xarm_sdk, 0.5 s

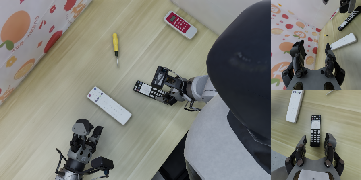R 275 -33 54, 56 36 -75, 41 -90 -14, 63. L 333 219 170, 39 -92 4, -43 -22 -88, 66. Camera 151 215 1206, 16 -16 -97, -71 -71 0
right.set_servo_cartesian([274.6, -33.4, 53.6, -169.5, -40.6, 17.4])
right.set_gripper_position(445)
left.set_servo_cartesian([332.8, 219.2, 169.9, -87.5, -28.8, -158.1])
left.set_gripper_position(464)

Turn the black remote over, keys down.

right.set_servo_cartesian([271.4, -27.8, 50.3, -173.5, -40.5, 17.9])
right.set_gripper_position(447)
left.set_servo_cartesian([332.9, 219.3, 170.0, -87.5, -28.8, -158.1])
